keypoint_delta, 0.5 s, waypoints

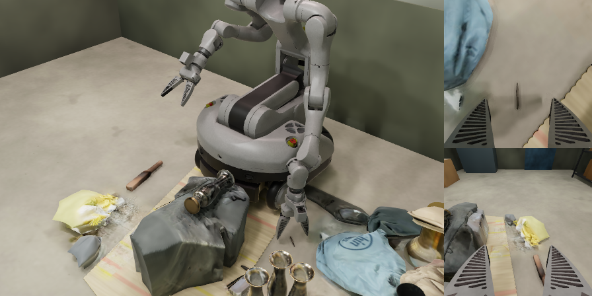R -221 994 1840, -54 61 -59, -74 0 67, 119. L 300 1429 1430, 1 100 -5, -98 0 -18, 119. Camera 1470, 0 56 83, 100 0 0

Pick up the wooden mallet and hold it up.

L499500499504500501494500501
